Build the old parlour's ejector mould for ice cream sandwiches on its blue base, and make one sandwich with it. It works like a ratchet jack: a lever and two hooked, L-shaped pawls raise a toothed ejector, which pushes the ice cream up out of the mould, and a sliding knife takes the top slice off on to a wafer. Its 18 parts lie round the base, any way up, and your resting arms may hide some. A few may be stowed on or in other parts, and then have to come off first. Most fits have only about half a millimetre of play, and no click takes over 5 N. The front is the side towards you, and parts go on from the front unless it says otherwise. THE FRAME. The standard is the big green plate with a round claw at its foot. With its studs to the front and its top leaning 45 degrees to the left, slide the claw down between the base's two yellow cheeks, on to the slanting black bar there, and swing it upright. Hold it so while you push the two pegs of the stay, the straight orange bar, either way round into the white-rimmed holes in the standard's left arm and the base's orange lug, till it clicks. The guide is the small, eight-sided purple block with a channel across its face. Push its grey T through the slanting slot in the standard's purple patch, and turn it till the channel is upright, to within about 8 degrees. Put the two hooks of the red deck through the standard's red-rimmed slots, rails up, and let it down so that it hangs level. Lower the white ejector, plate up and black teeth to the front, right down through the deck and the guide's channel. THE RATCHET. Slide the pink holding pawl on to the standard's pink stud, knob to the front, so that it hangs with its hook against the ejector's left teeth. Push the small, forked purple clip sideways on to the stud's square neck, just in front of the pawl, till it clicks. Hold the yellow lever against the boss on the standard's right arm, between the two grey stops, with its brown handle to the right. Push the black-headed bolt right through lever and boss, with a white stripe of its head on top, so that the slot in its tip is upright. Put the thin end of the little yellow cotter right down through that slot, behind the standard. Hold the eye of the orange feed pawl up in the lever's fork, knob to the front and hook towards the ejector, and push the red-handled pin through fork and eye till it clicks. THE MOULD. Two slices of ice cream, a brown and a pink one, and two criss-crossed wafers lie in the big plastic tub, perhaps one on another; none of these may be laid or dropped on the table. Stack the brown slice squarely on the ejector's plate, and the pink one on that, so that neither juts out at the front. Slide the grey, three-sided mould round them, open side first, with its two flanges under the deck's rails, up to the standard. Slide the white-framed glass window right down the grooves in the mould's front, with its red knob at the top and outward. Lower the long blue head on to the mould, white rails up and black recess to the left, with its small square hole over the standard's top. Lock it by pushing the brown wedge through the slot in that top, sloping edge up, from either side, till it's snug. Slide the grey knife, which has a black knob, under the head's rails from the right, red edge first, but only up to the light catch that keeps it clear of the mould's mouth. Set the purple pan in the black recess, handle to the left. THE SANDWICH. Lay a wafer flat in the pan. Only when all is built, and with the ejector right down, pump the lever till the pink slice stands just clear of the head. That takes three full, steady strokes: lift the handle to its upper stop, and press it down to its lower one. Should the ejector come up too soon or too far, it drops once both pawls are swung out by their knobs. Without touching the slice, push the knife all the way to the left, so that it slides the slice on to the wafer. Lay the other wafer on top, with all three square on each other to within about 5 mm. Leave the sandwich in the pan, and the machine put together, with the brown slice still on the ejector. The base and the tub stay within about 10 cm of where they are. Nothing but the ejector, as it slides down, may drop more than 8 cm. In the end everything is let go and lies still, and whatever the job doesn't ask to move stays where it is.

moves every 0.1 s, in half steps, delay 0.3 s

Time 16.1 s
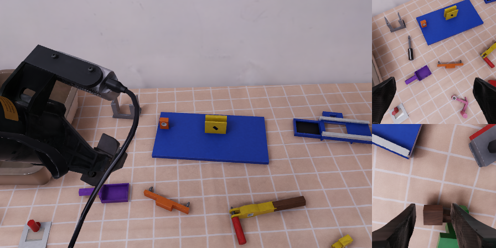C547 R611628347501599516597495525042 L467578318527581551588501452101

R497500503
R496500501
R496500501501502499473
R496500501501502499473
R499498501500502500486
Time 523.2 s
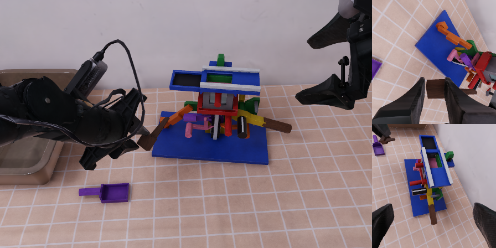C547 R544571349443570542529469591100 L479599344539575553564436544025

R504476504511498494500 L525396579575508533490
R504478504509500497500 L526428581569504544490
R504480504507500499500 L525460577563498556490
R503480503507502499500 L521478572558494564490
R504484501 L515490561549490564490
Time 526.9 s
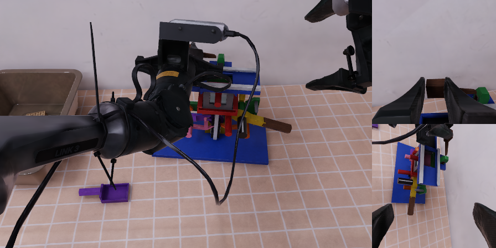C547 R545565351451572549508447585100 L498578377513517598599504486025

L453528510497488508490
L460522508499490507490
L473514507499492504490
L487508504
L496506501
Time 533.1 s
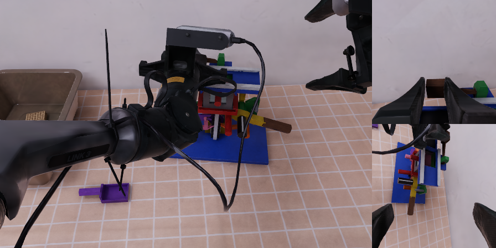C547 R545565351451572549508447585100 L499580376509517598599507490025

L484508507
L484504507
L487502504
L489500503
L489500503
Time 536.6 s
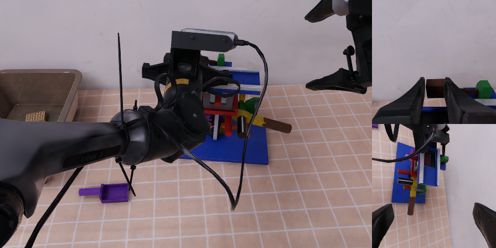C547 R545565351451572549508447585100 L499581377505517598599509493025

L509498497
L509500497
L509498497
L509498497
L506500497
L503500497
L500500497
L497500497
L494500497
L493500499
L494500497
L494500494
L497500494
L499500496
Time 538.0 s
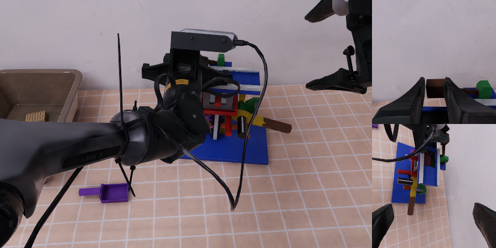C547 R545565351451572549508447585100 L499582377505517598599508493025

L501500496
L504500496
L504500496
L504500496
L504500496
L504500496
L504500496
L504500496
L503500497
L503500497
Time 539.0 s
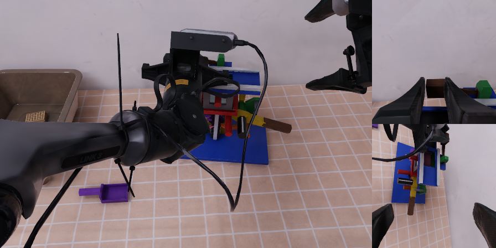C547 R545565351451572549508447585100 L499581377505517598599508493025

L503500497
hold
L500500497
L496500499
L494500497
L489500500
L483504503
L482504501
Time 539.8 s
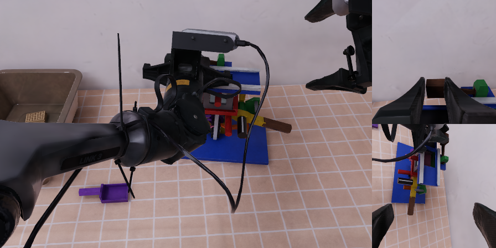C547 R545565351451572549508447585100 L500581376506517598599508492025

L484504501
L487504501
L489504503
L491504503
L490504501
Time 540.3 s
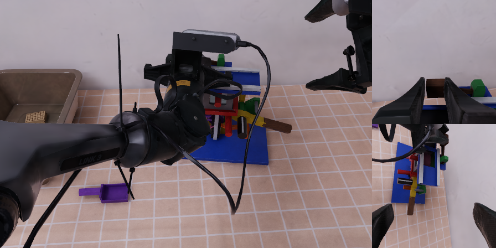C547 R545565351451572549508447585100 L500581376507517598599508491025

L490502501
L490502501
L490502501
L490502501
L490504501
L490502501
L490502501
L493504504
L493506507
L497506506
L500506506
L503506506
L503506506
L503506506
L501506504
L500504506
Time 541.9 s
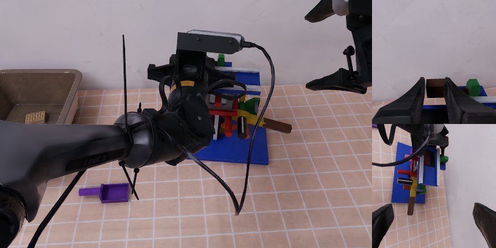C547 R545565351451572549508447585100 L502581376508517598599508491025

L499504504
L499504504
L499504504
L497502506
L491502506
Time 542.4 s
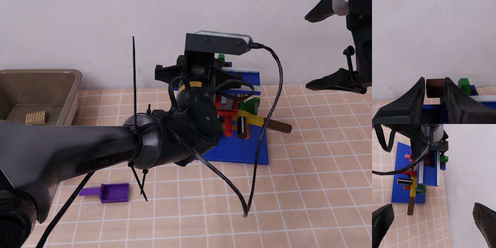C547 R545565351451572549508447585100 L505582375508517598599508490025

L489502506
L489502506
L489502506
L489502506
L489502506
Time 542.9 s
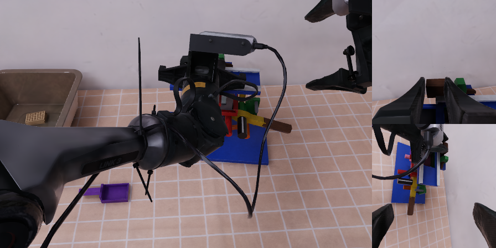C547 R545565351451572549508447585100 L506582375508517598599508490025

L489500506
L489502506
L490502504
L490502504
L491500506
L491500506
L491500506
L493500504
L493500504
L493500504
L493500504
L494500503
L494500503
L496500501
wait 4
L500502500
L503502500
L507502499
L510502499
L513500496
L513500496
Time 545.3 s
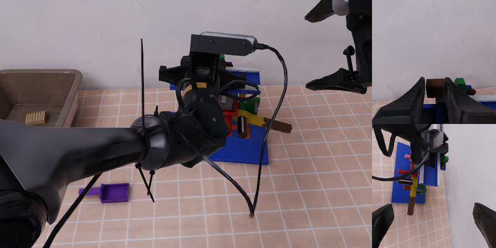C547 R545565351451572549508447585100 L507582375507517598599508491025

L513500496
L513500496
L513500496
L513500496
L513500496
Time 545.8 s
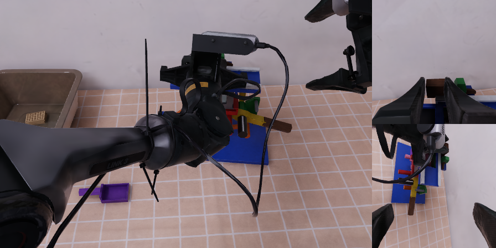C547 R545565351451572549508447585100 L507582376505517598599508493025

L511500494
L511500494
L510500496
L510502496
L510500496
L509500497
L509502497
L509500497
L509500497
L509502497
L507502499497506497490
L507502499497506497490
L504502499496508496490
L503502500494508494490
L503502500494508494490
L501502499496506493490
L501502499497504497490
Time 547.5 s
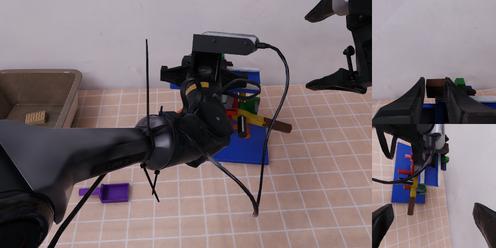C547 R545565351451572549508447585100 L507582376506517598599508493025

L501500499
hold
hold
hold
hold
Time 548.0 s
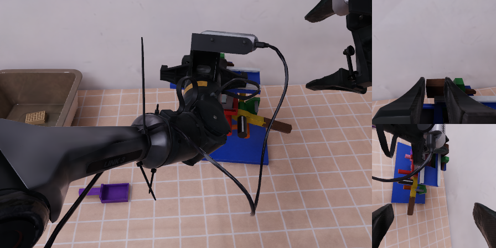C547 R545565351451572549508447585100 L507582376508518598599507491025

hold
hold
R517512514497510506460 L496500501500498500490
R534526531493520510460 L490498504501496499490
R570552557486540520460 L490498504503496500514
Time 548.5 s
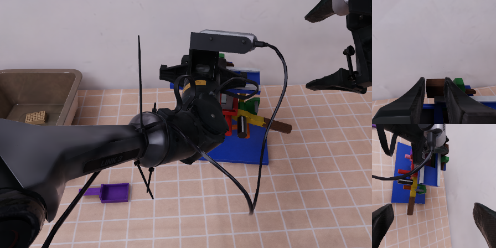C547 R545565351451572549508447585100 L507582376509518598599507490025

R596576574480556528465 L491498503501496499507
R618594577477566534478 L490498504
R630598571477568534492 L487498504501496504500
R635598557480568534500 L487498499501496504500
R638596549481568532500 L486498491501496504500
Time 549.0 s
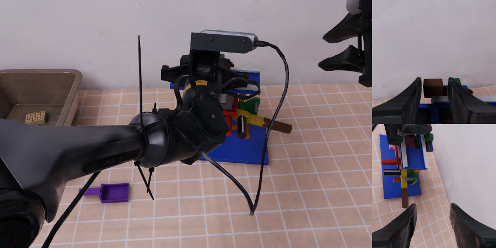C547 R556572360456571555531454583037 L508582376510519598599505489033

R640596533483568531500 L486494466499496501500
R644598523484570530500 L485492442499496499500
R644600507484570530500 L482496425493494487500
R646600497484568527500 L468498428489490477500
R640598482486566525500 L452504437482484465500
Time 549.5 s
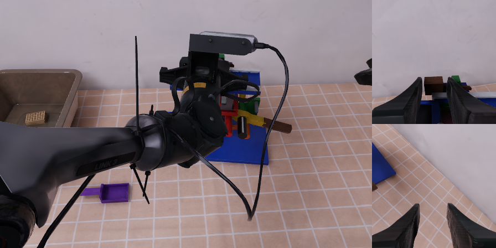C547 R584591370470571564574474562032 L509582372512520597599505487032

R635596474487566524500 L447512446478482457500
R622592467487560521500 L449520440471480450540
R612586462487556521500 L452528435465482445540
R572560471491538514500 L455532423459480439540
R535534482494520508500 L452536418457480436535
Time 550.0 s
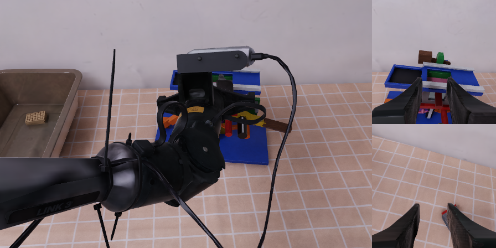C547 R613609368490574567597492523032 L509582355518528594597482487039

R509518492497506506500 L459528447469482457522
R500512497 L465518481483484480507
R500512497 L470510504496488499500
R500512497 L470506510500488503500
R500510497 L472506511501490504500
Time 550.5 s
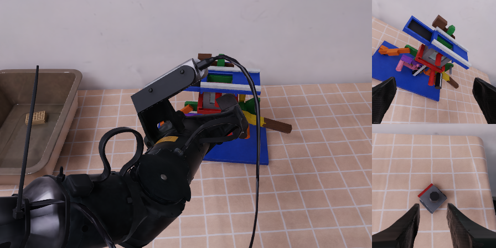C547 R624617364499576565600499504032 L505586338527543586582444503100

R500506497 L470504513501490504500
L473502513501490504500
L477500511503492503500
L484500510503494503500
L491500506
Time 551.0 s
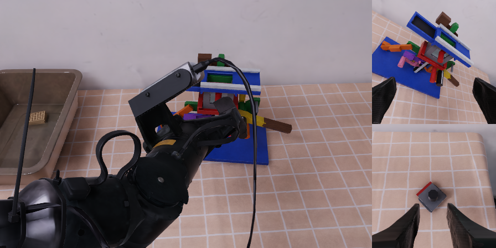C547 R625618364499577564600500502032 L504587338526545586582443505100

L497498503
hold
hold
hold
hold
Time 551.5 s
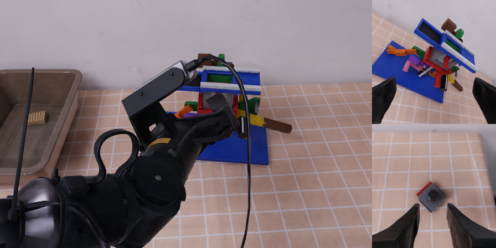C547 R625618364498577564600500502032 L502587339523544587582443507100

R499512510
R498524521
R498528530
R500522534
R501514533503500494500
R504508530504502493500
R506500523506502494500
R507498521504500496500
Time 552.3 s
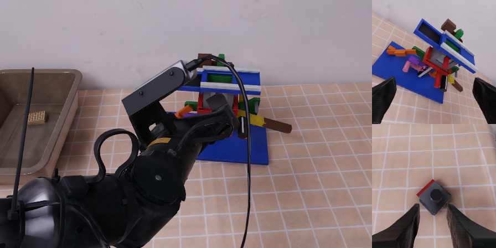C547 R624625366496578563600503503032 L502587339523544587582444507100

R504500521504500496500
R504502521
R503504523
R503500520503500494500
R503494517503500494500
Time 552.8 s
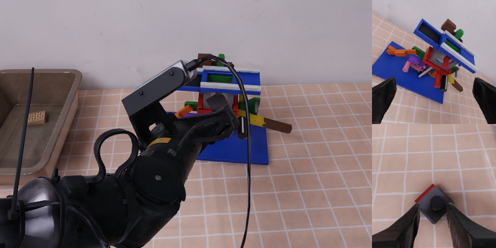C547 R624627369497577563600503502032 L502587339523544587582444507100

R504490513503500494500
R504490513
R506490511
R504490510503500494476
R503492509503500497476
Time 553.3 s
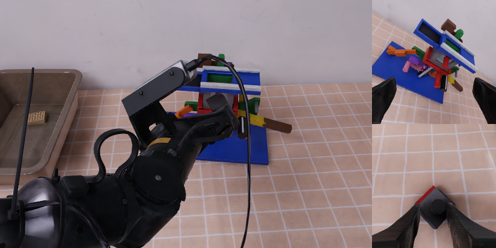C547 R624629370497577563600502502032 L502587339523544587582444507100

R501494504501498499488
R500496503501498499493
R500496503500500500493
R500498500500500500493
hold
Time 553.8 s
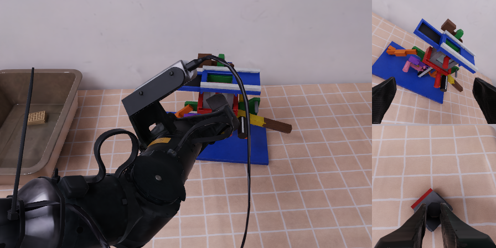C547 R624628371498577564600501502016 L502587339523544587582444507100

hold
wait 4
R500488500 L492512500504496499500
R500476500 L483522500510490499500
R486446506501496499490 L477532497518488493500
R472416511504492499490 L477536494526490489500
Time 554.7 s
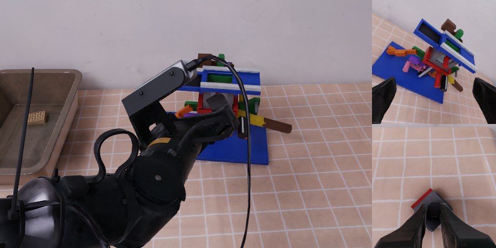C547 R624628372498577564600501502016 L502587339523544587582444507100

R433402521506484500490 L494532483530502479500
R399404526504476501490 L510524473528512472500
R365416526503470503490 L516510479520512477500
R347422522503466503490 L513498487513506485500
R340426512501464501490 L507494496507502493500
